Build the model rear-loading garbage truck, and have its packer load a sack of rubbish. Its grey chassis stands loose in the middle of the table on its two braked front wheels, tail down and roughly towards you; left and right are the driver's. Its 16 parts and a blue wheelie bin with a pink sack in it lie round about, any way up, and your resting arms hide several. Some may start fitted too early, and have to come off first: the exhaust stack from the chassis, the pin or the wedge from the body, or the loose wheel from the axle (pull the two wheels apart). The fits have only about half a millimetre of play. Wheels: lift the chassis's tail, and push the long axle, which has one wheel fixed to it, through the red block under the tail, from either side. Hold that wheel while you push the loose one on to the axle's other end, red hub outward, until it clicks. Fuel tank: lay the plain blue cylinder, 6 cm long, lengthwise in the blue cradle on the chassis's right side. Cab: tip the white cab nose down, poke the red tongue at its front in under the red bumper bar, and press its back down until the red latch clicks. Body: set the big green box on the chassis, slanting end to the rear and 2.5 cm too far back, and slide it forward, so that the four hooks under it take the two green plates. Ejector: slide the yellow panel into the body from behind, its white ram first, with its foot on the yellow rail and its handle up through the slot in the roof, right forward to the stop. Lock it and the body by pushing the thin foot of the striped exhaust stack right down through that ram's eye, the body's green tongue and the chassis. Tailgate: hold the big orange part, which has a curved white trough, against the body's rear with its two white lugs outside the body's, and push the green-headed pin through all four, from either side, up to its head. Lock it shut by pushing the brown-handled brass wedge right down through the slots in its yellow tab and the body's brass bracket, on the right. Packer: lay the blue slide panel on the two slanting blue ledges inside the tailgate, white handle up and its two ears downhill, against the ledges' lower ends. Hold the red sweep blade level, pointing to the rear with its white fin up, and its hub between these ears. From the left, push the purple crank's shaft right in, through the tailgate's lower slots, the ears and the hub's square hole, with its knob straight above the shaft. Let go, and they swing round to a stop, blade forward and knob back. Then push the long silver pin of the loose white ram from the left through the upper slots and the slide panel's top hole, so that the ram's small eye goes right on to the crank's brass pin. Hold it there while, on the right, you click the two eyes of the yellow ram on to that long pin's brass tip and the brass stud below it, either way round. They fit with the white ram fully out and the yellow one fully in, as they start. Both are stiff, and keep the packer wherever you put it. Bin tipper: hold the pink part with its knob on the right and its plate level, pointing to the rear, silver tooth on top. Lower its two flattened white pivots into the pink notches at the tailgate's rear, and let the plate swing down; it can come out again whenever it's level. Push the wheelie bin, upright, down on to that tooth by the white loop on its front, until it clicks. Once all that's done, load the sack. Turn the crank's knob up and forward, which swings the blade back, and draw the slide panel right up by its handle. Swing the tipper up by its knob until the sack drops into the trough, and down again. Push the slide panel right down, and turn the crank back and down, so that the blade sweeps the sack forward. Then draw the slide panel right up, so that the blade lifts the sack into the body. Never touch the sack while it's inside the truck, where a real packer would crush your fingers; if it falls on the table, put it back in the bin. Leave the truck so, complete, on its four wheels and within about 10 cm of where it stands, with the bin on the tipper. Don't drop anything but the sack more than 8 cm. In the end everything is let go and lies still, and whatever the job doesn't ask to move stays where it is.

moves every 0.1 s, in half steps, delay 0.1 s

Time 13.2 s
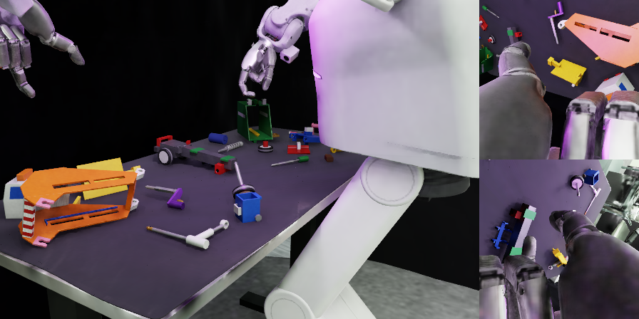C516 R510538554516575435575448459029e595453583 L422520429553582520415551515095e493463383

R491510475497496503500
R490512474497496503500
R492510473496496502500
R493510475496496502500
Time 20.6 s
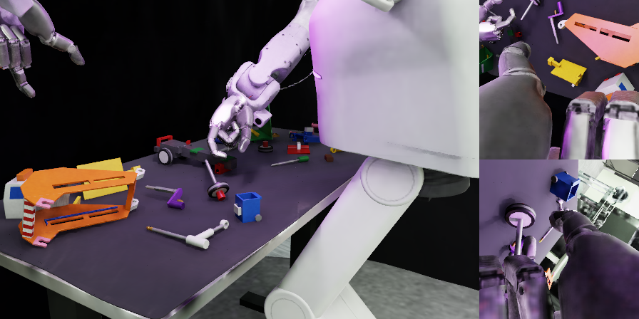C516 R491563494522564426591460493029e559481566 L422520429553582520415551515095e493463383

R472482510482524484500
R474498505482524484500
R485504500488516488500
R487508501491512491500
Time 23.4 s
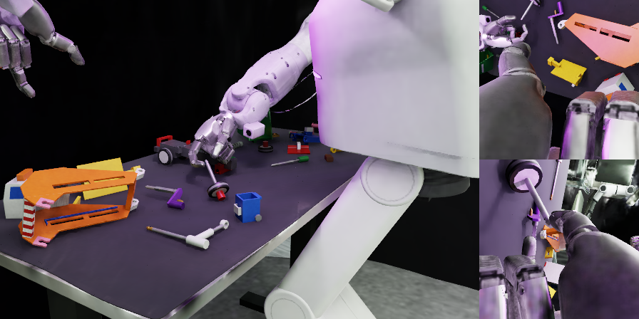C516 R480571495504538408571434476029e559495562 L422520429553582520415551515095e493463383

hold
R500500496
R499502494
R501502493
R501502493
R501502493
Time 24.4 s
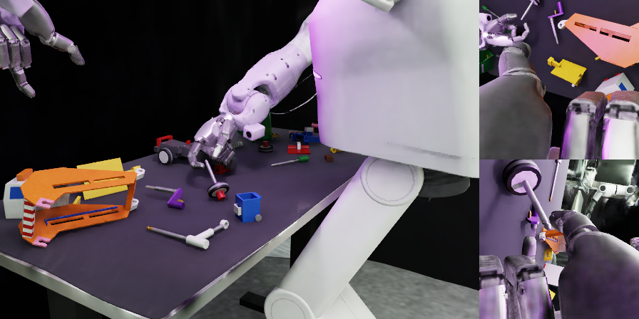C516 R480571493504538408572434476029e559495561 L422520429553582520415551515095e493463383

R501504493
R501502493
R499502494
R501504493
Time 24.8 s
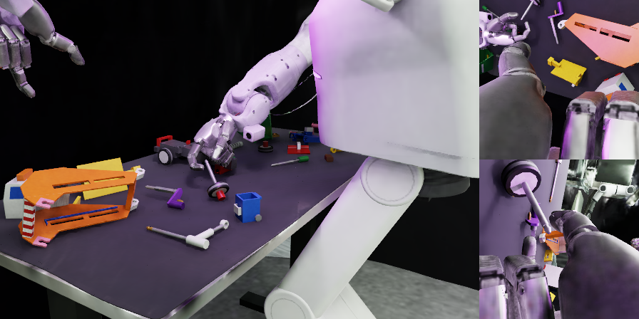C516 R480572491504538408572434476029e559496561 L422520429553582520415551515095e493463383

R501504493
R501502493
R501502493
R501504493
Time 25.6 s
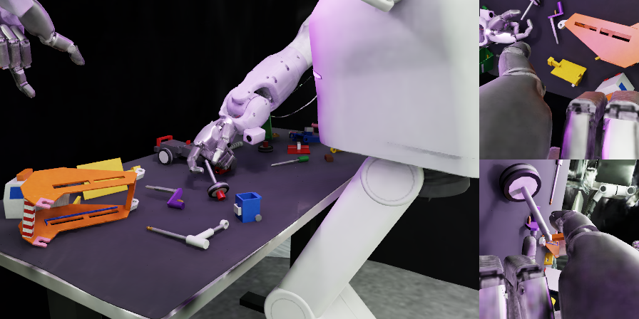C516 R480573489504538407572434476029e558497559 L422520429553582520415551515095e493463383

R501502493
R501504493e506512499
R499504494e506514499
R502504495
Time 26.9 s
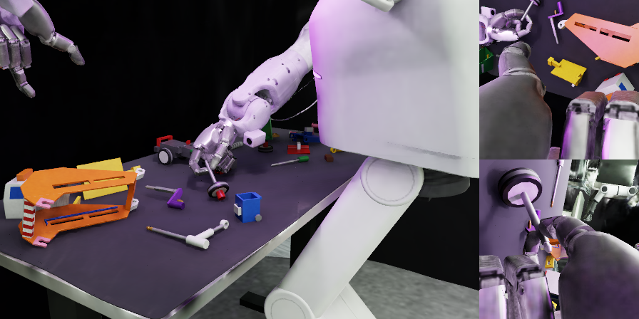C516 R480574486504538408571434476005e558499559 L422520429553582520415551515095e493463383

hold
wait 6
R500492500 L507502510503500497460
R500486500 L514504518507500490460
R498484501 L518506521509498490462
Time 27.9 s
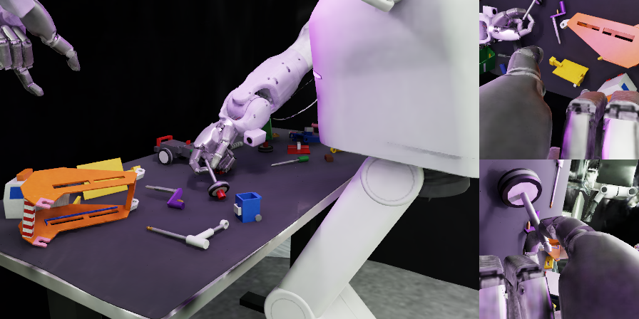C516 R480573486504538408571434476005e558498559 L423520431556580522417554516052e492463383

R500484500 L516506521509498490480
R500484500 L518506521507498490492e497486508
R499486503 L514506518505498491500e499482507
R499482507501498502497 L512502517506498493500
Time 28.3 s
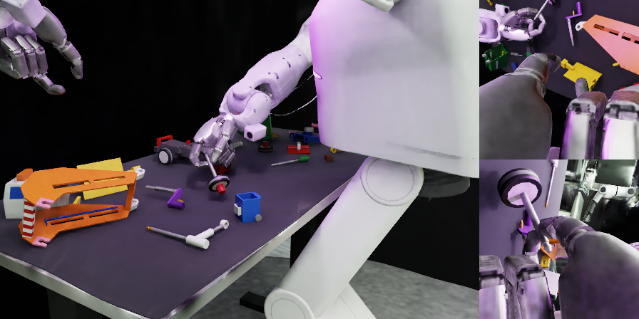C516 R480570486504538408571434476005e559496561 L426521435561574527421558518031e492462384

R499478513 L514506518508498492500
R500476515500498504497 L517506519507498490500
R502476514 L515506520507498490500e496486511
R502474514499498503497 L515506520507498490500e497482512
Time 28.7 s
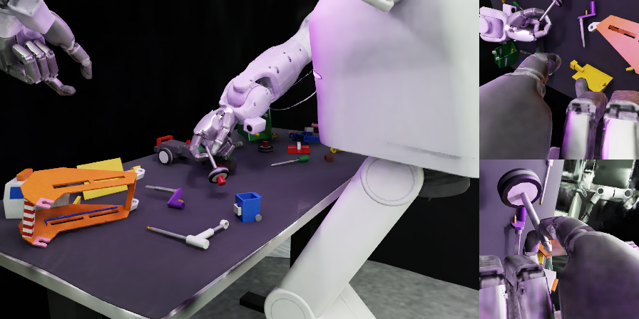C516 R480565489504539408573436477005e560493563 L430523439565568532425563520031e492461385

R502474514499496503497 L515502520507498490500
R500484511 L509504511504498494500
R501486513502498504497 L509504511504498494500
R503480516 L513504514506498493500e498486510
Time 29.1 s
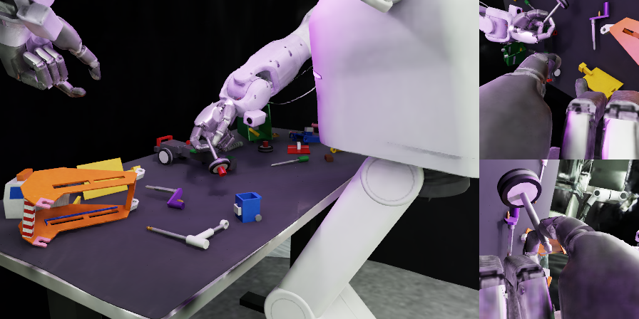C516 R481561491506539408575437478005e561491566 L432523443568563536428566521031e491459386

R502478519500498504497 L514506516506498493500e497482512
R502478519498496505497 L513502519506498493500
R503478521 L514504516508498492500
R503478521500498504497 L514506516508498492500
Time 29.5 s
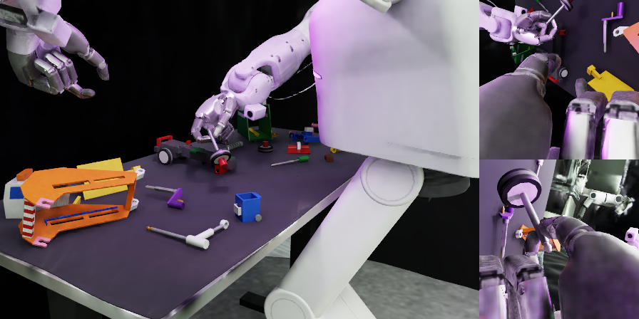C516 R481557495506539408577439480005e563488568 L435524446571559540431568523031e491458388

R502478519500496504497 L514506516507498490500e495488513
R500486511 L509504509502500495500e495484518
R501486513499498503497 L507502512503500497500
R503482516500498504497 L512502517506498493500
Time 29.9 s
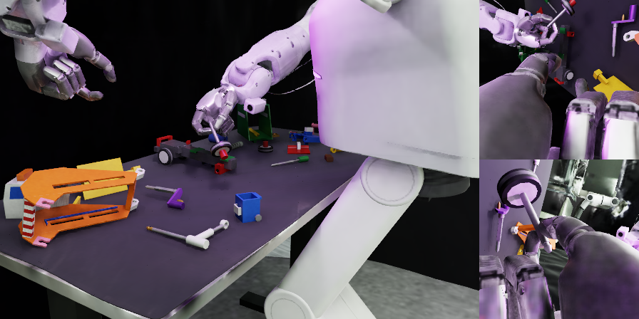C516 R482553499508538408579441482005e565486570 L437525449573553543434571525031e490457389

R502480519500498504497 L514506516507498490500
R502478519500496504497 L514506516508498492500
R503478521500496504497 L514506518506498493500e496492511
R502478519500496504497 L514506516505498491500e495490513
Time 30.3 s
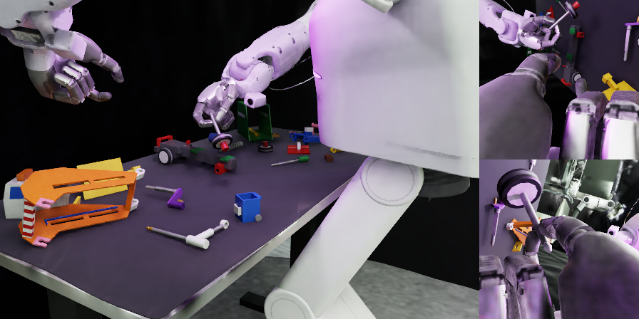C516 R482548503508539408581444484005e567483572 L440526452575546547438573528031e489457390

R502478519 L514502518505498491500
R503486512501498502497 L509504509504498494500
R503486512500498504497 L509504509505500496500
R503480516 L511504515506498493500
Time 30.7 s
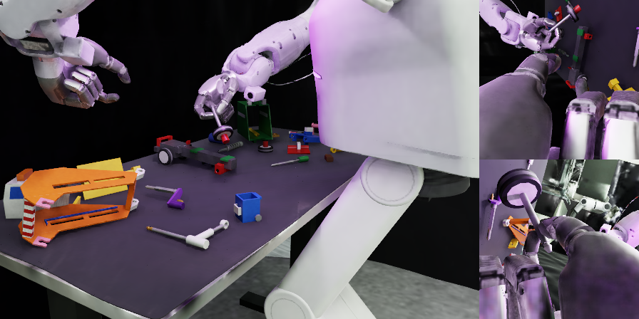C516 R483545506509539408583446485005e568481574 L442526455577541549441575530031e488457392

R502478519500498504497 L514504518506498493500
R502478519500496504497 L514506518506498493500
R502480519500496504497 L514506516507498490500
R502478519500496504497 L514506516507498490500
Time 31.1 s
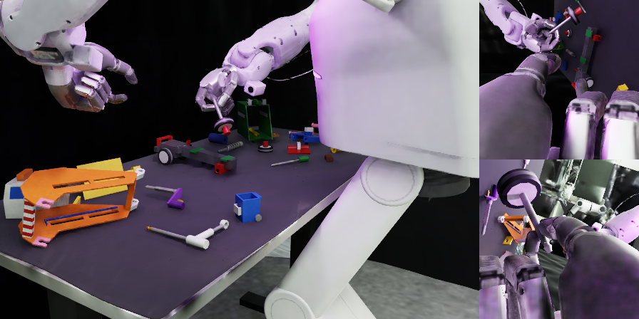C516 R483541510510539409585449487005e570479576 L445527459578533552445577533031e488457392

R502478519500496504497 L514504518506498493500
R501486513 L509504511
R501486513499498503497 L509504509504500494500
R503480516500498504497 L511504515507498490500
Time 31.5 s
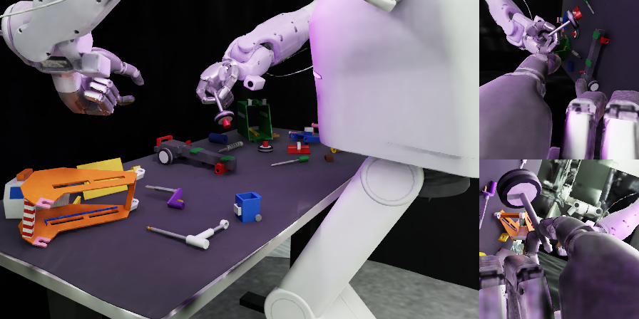C516 R484537513511539409586451490005e572477577 L448528462579528554449578535031e487458393

R503478521500498504497 L514504516508498492500
R502478519500496504497 L514506516506498493500
R502478519 L514506518505498491500
R502478519500498504497 L514506518505498491500
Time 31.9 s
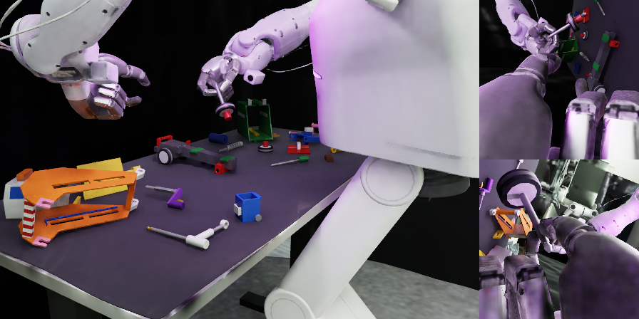C516 R484533517512540409588453491005e574475578 L450529465580520556453580538031e487460394

R502478519500496504497 L514504516508498492500
R501486513 L509502509505498496500
R501486513499498503497 L509504511504498494500
R503482516500498504497 L511504515506498493500
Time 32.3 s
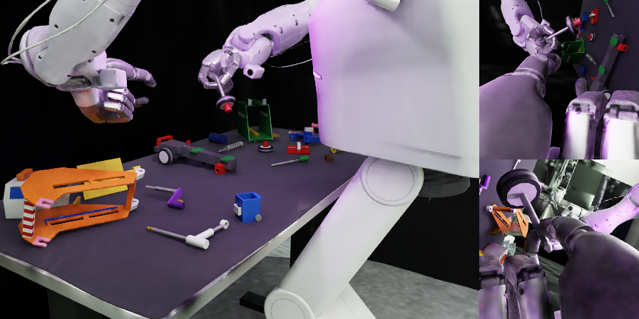C516 R485529520513540409589455493005e575474579 L453530468580514558456580540031e486461395

R502478519500498504497 L514506518506498493500
R504478518500496504497 L514506518506498493500
R503478521500496504497 L514504516507498490500e498518496
R503478521500496504497 L514504516507498490500e498520495
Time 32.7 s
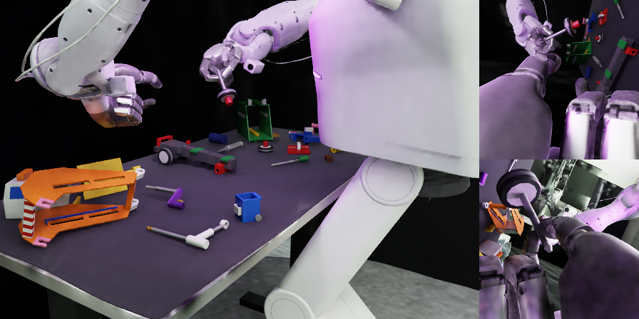C516 R485525524514540410591458495005e577472580 L455530472580507560460581544031e485462395

R502478519 L514506516505498491500
R500486511 L507504512
R502496504 L510504513507500495500
R500498500 L514506518509498491500
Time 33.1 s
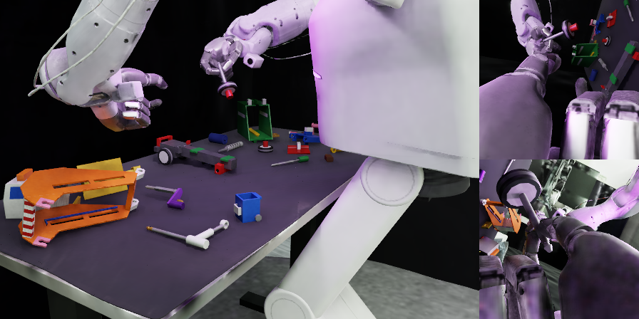C516 R485522526514541410591460496005e578471580 L458531475579501561464581547031e485465395

R500498500 L518508521507496490500
L519506522507498490500e498522496
L518506521509498490500e498526496
L515508515507498490500
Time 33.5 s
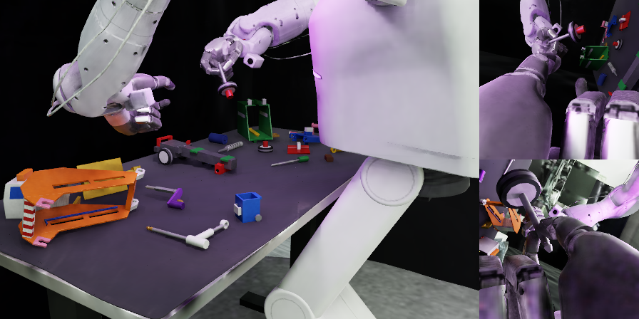C516 R485522526514541410591460496005e578471580 L461533479578491562468580551031e484468397

L514506518507498490500
L516506521509498490500
L518506521509498490500
Re503510501 L518506521506496489500e500526496
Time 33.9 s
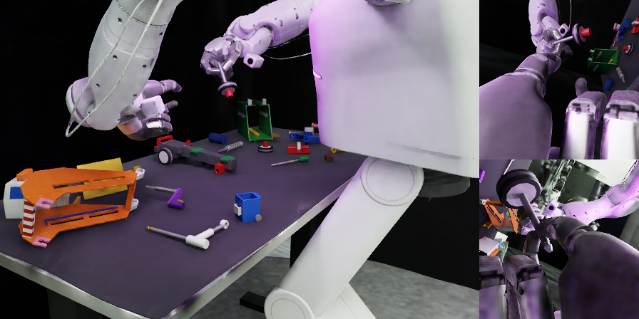C516 R485522526514541410591460496005e578471580 L465534483576482563473579555031e483472398

Re503510501 L519506522506496489500e501530493
R501504502 L514508516507498490500
L514506516508498492500
L517506519507498490500
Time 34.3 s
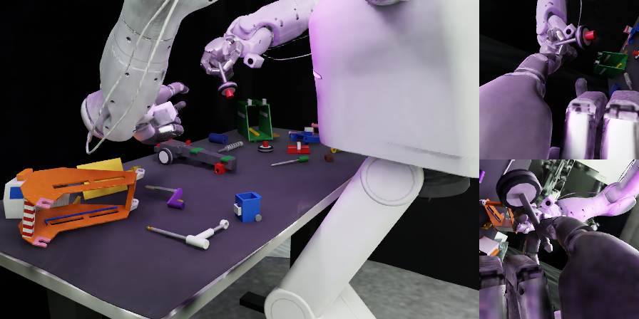C516 R486522527514541410591459496005e578472580 L468535488573474563478578558031e483476398

L519506522509498490500
L519506522509498490500e502532499
L518508521509498490500e505534496
L513510514505496491500
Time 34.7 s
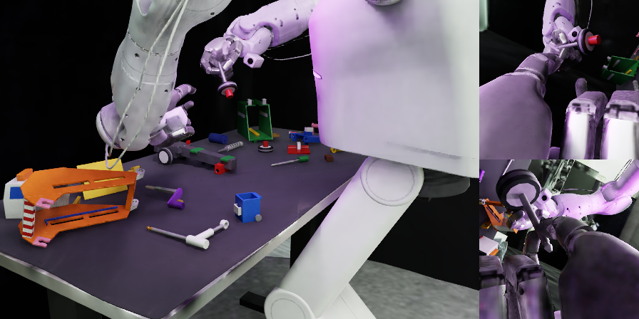C516 R485522526514541410591460496005e578472580 L472536492570464562483576563031e482480400

L514506518505498491500
L518504521509498490500
L519506522509498490500e503532503
L519508522509498490500e506536499
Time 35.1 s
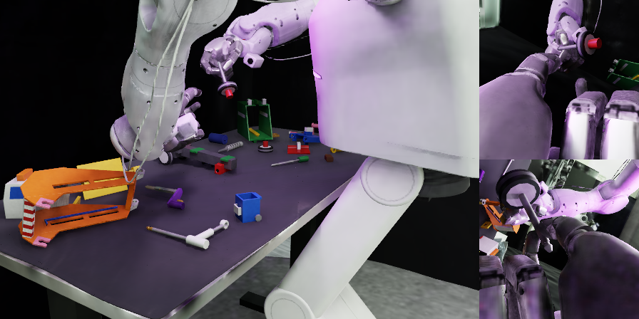C516 R485522526514541410591460496005e578472580 L475536497566456561487573567031e482485402

L517510519508496488500
L514506518505498491500
L514506518506498493500
L515506520509498490500e507534501
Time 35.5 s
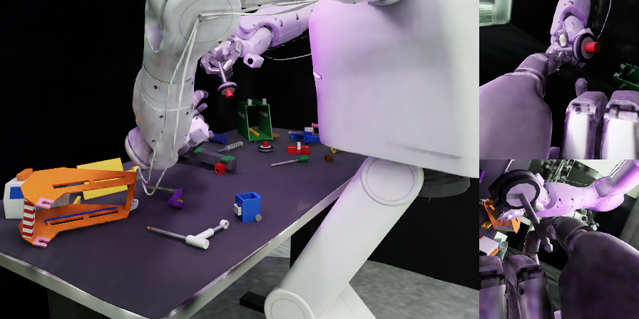C516 R485522526514541410591460496005e578472580 L478538501561449560490571570031e483491404

L518506521509498490500e513540499
L518508516507498490500
L514506518505498491500
L512504517506498493500
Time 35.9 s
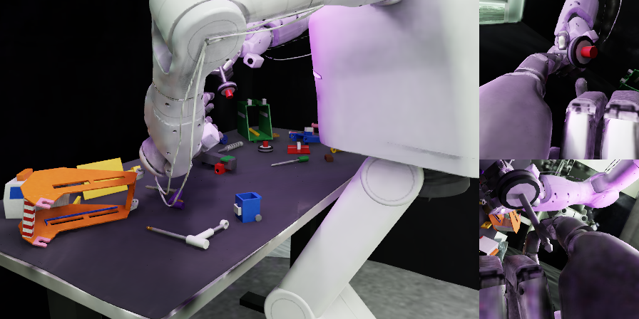C516 R485522526514541410591460496005e578472580 L482539505557441558494567574031e484497405

L510504513504498494500e512530497
L511504510504498494500e516532491
L510506507504498494500
L509504509505498496500
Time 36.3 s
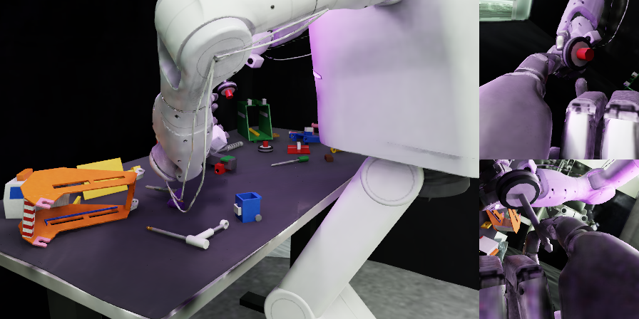C516 R485522526514541410591460496005e578472580 L484540507553437557496565576031e486502405

L507504510505498496500
L509504509e512524497
L508502508503500497500e515526494
L506504504502500495500
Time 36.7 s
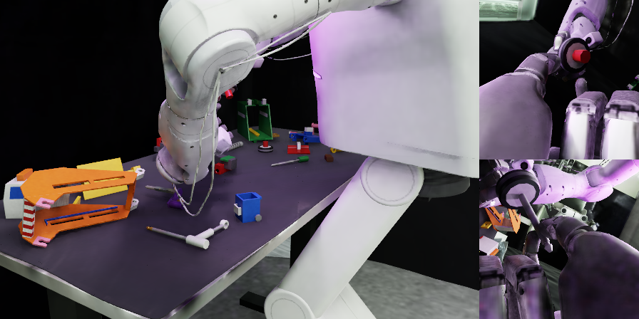C516 R485522526514541410591460496005e578472580 L485540509551434555497563578031e487505406

L505502507
L505502507501500497500
L505502507503498497500e512520497
L504502505e515524494
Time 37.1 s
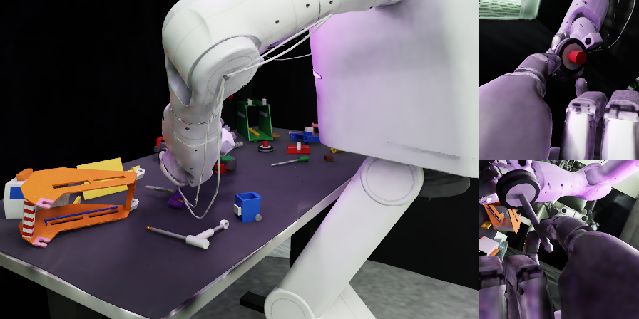C516 R485522526514541410591460496005e578472580 L486540511549432554498561579031e488507406

L506506504501500497500
L504504505503500497500
L505502507
L505502507501498497500
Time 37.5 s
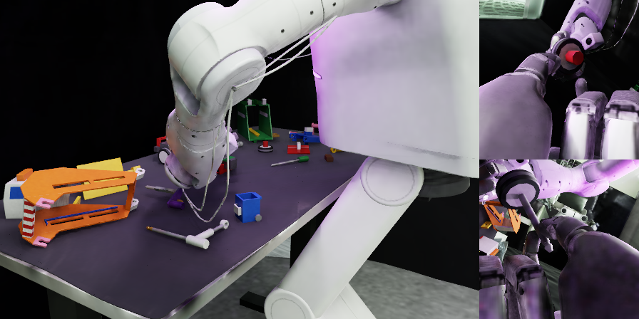C516 R485522526514541410591460496005e578472580 L487541511548431554499561580031e490511406

L504502505503498497500e514518496
L504500505e515520495
L505504502
hold
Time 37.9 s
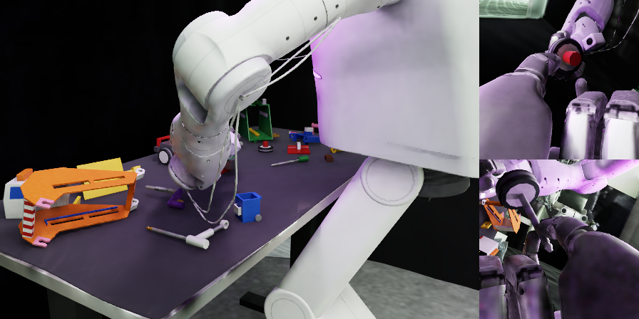C516 R485522526514541410591460496005e578472580 L488541512546429553499560580031e492513406

hold
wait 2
L502498504
L502496505
L501496506503502501500
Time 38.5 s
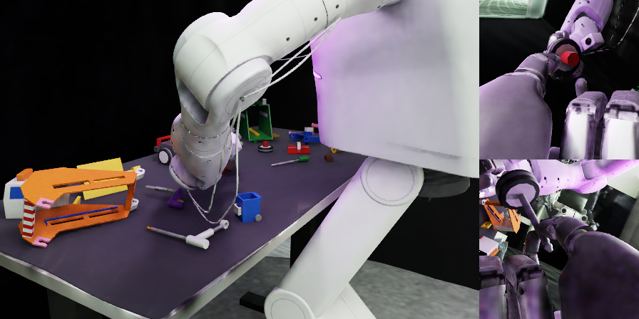C516 R485522526514541410591460496005e578472580 L488541513547429553499560580031e492513407

L501496506
L502496505501502502500
L502494504e508510494
L502494504e510512493
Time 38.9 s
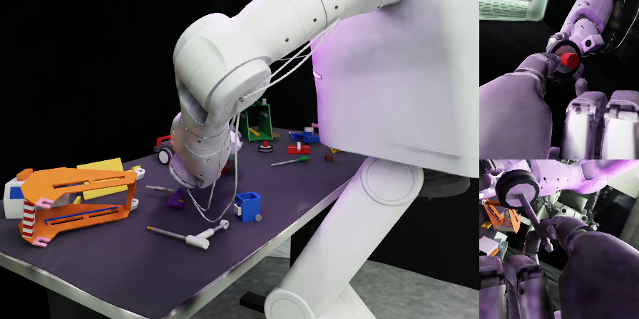C516 R485522526514541410591460496005e578472580 L488540514548429552499559581031e492514407

L505498502
L504496505
L503496503
L503496503
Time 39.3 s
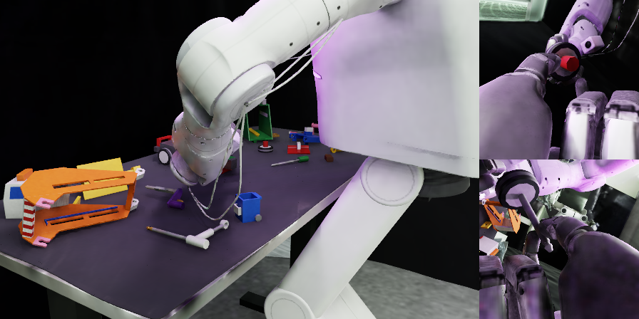C516 R485522526514541410591460496005e578472580 L489539515548429552499559581031e493515406

L502496504
L502494504
L503494503
L503496503
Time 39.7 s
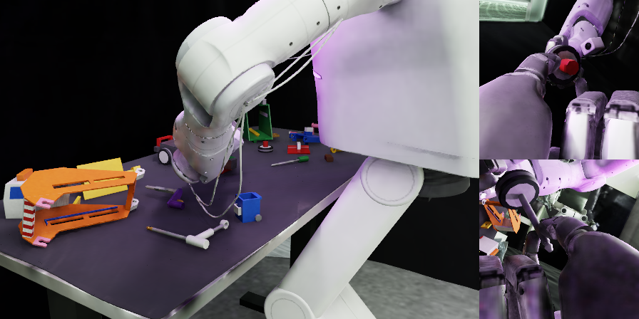C516 R485522526514541410591460496005e578472580 L490538516548429552499559581031e493515406

L502496504
L502494504e507508497
L503494503e507508497
L505496502
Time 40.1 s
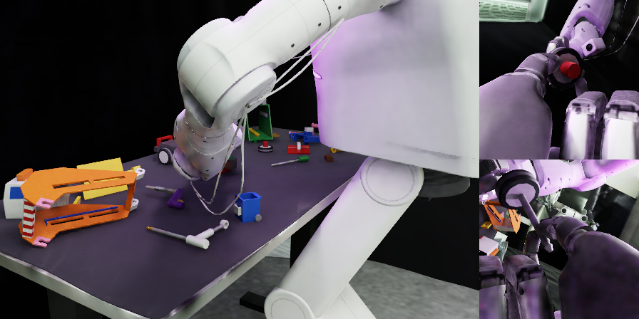C516 R485522526514541410591460496005e578472580 L490537516548429552499559581031e493515406

L503496503
hold
hold
hold
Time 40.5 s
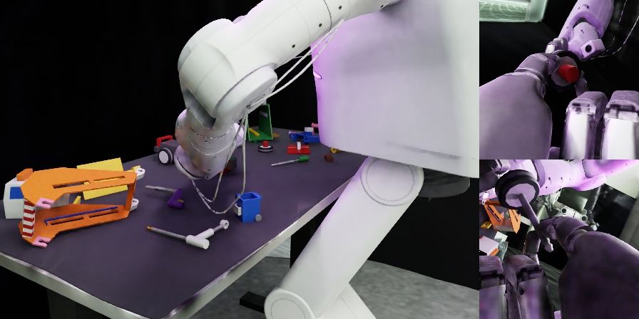C516 R485522526514541410591460496005e578472580 L491537517548429552499559581031e494515406

hold
L500500500501500502468
L500500500501500502468
L500500500500500500488
L500500500500500500488
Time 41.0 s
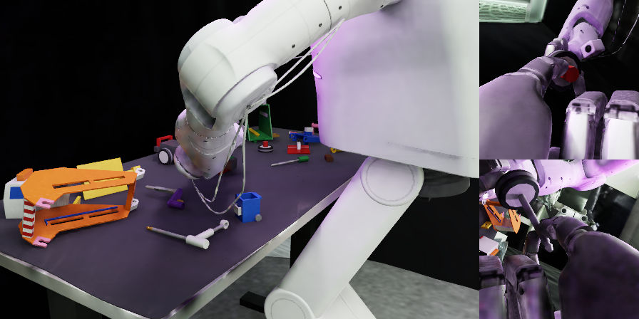C516 R485522526514541410591460496005e578472580 L491537517548429552499559581014e493515406

L500500500500500500488
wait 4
R500500500499500503515
R500500500499500503515
R500500500500500500510
hold
hold
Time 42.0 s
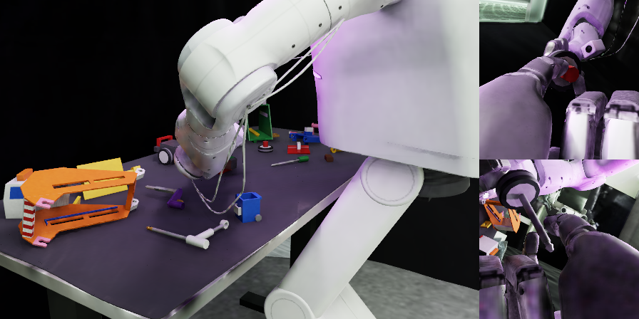C516 R485522527514541410592460496015e578472580 L491537517548429552499559581014e493515406

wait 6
R499496507
R497494512
R498494514
R499496512
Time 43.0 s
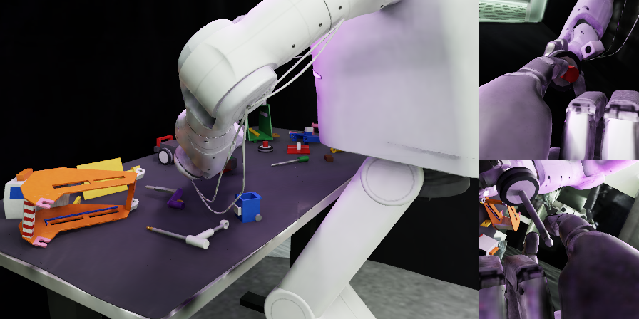C516 R485521529514540410592460496016e578472580 L491537517548429552499559581014e493515406

R499496512
R500496509
R500496509
R498496510
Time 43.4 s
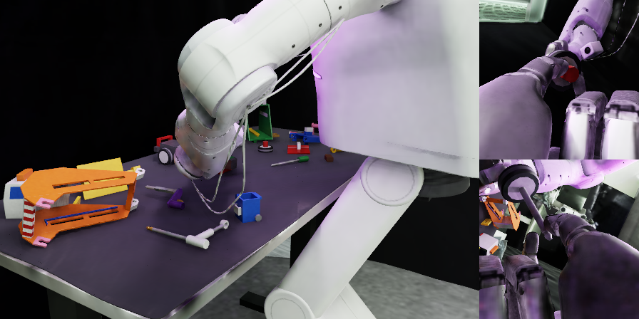C516 R485520530514540410592460496016e578472580 L491537517548429552499559581014e493515406

R498496510
R499496507
R501496506
R501498506
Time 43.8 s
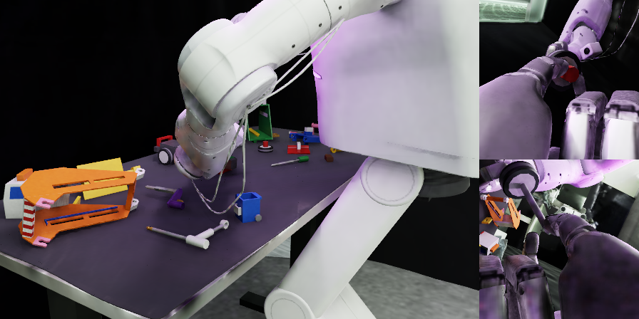C516 R485519532514540410592460496016e578472580 L491537517548429552499559581014e493515406

R499498507
R499498507
R499496507e503510501
R499496507e503512503
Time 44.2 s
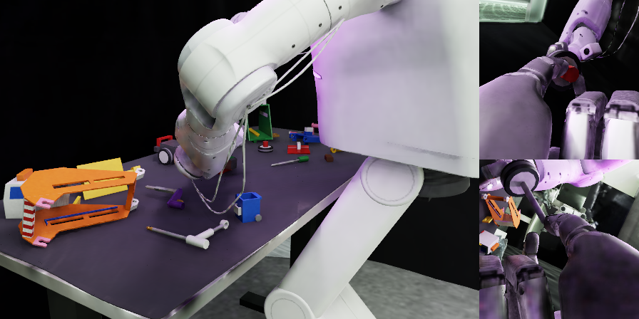C516 R484518533514540410592461497016e578472580 L491537517548429552499559581014e493515406

R501500508
R501500506
R499498507
R500498504
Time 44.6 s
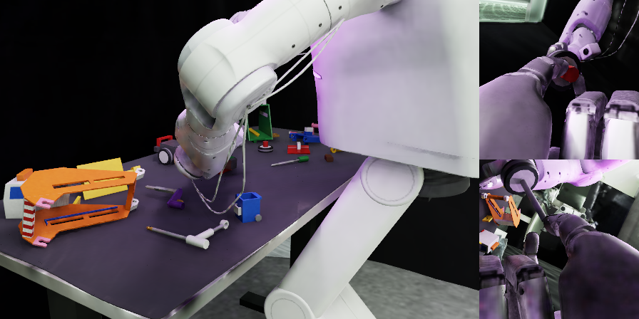C516 R484518535514540410592460496016e579473581 L491537517548429552499559581014e493515406

hold
hold
hold
R500506500503496503531 L493500490497500503490
R499512498507492506531 L487500480492502508490
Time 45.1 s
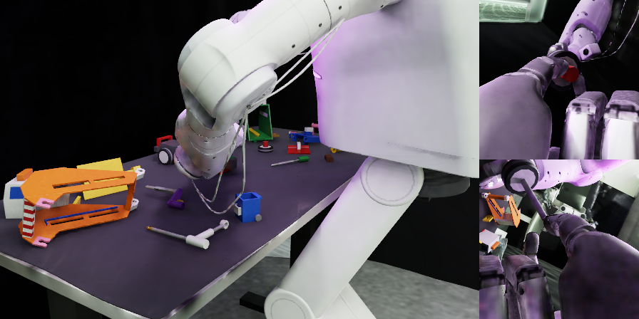C516 R484518535515541410592461497031e578473580 L490537516549430552499559581014e493514405

R499514498510492507516 L483500477489502509490
R499514498510494507500 L485500476489502509490
R500512500508494508500 L484500474491500509490
R500510500507494506500 L487500480492500508490
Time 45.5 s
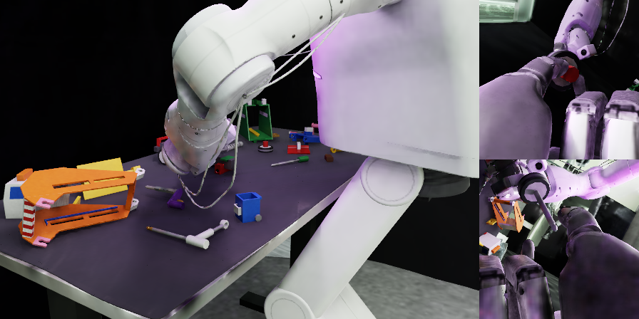C516 R484521535517548414594466500045e577473580 L487537511554438557495565576014e492510400

R499512498507494506500e497516499 L487502480491502509490
R499512498507492506500e497520499 L486500478491502509490
R500514500507492506500 L483500477491502509490
R499512498508492508500 L485500476491502509490
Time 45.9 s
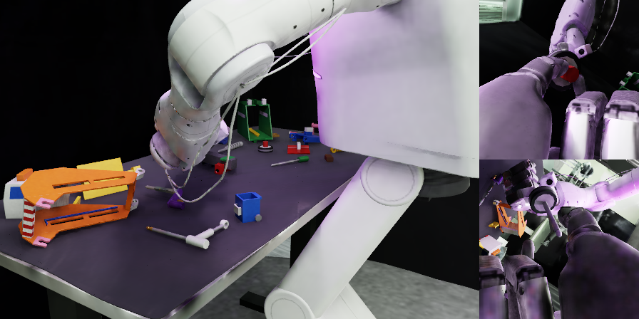C516 R484523535520553418595470504045e576475579 L484537506558445560492570571014e492506396

R499514498508494508500 L485500476491502509490
R500512500507494506500 L487500480491500509490
R500512500507494506500 L487500480491500509490
R499512498507494506500e499514498 L486502478491502509490
